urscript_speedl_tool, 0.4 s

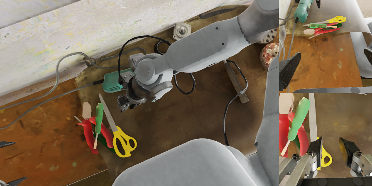R -42 1213 208, -23 96 -18, 88 29 38, 32. L -335 1102 42, 72 63 30, 39 0 -92, 100. Camera 1292, 0 98 21, 100 0 0

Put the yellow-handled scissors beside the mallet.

speedl(in_tool([-0.004, -0.047, 0.041, 0.03, -0.01, -0.01]), a=5) # right
rq_move(173) # right
speedl(in_tool([0.000, 0.000, 0.000, 0.00, 0.00, 0.00]), a=5) # left
rq_move(0) # left
